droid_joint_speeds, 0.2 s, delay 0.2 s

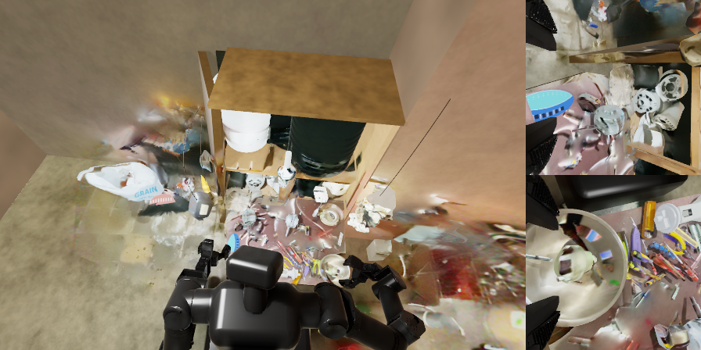R joints 24 -57 1 -82 -6 -9 55, 272 -420 61, 19 51 -84, 94 -35 0, 82. L joints 33 10 2 -138 8 45 -4, 368 223 174, 79 -12 -59, -14 -99 1, 82. Camera -132 -21 1547, 56 2 -83, 4 -100 1

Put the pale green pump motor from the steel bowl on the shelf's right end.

[-0.16, 0.10, 0.13, 0.12, 0.10, -0.02, -0.02, 0.00, 0.00, 0.00, 0.00, 0.00, 0.00, 0.00, 0.00, 0.00]
